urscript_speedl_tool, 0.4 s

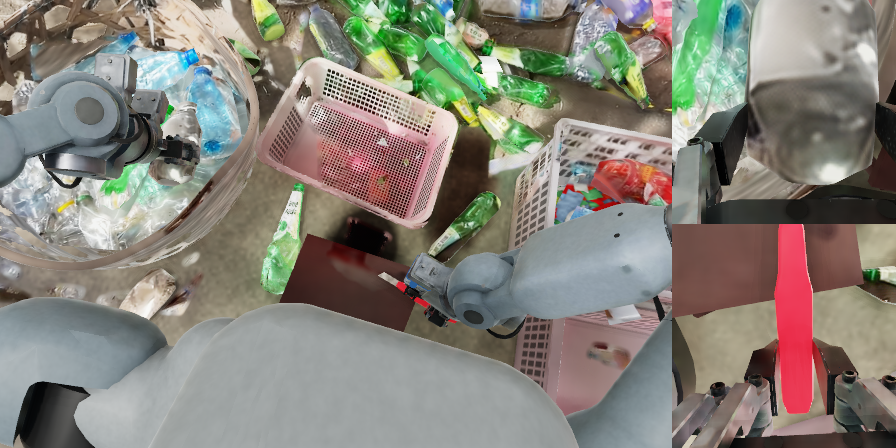R 184 996 58, -4 100 -1, 52 3 86, 22. L -260 794 277, 2 98 19, 100 -1 -6, 71. Camera 1209, 0 98 21, 100 0 0

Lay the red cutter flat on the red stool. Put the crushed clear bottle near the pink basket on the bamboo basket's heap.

speedl(in_tool([0.070, -0.043, 0.001, 0.00, -0.02, 0.29]), a=5) # right
rq_move(255) # right
speedl(in_tool([0.014, -0.142, 0.034, 0.17, 0.04, -0.19]), a=5) # left
rq_move(179) # left
